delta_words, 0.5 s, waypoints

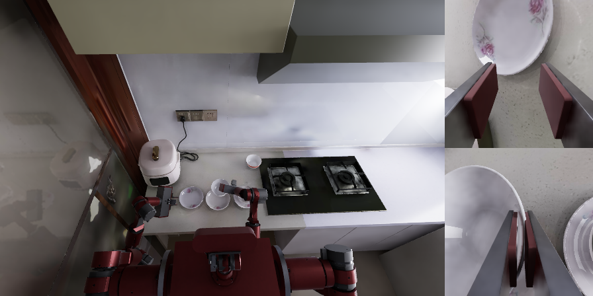R 52 1096 632, -26 77 58, 94 33 -1, 4. L -263 1106 549, 38 82 43, -10 50 -86, 34. Camera 1201, 1 75 66, 100 -1 0

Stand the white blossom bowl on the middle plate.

R left 15 down 45 near 29 ccw 4 close 4 L right 28 up 37 away 38 tipnear 17 ccw 30 tipright 18 open 1
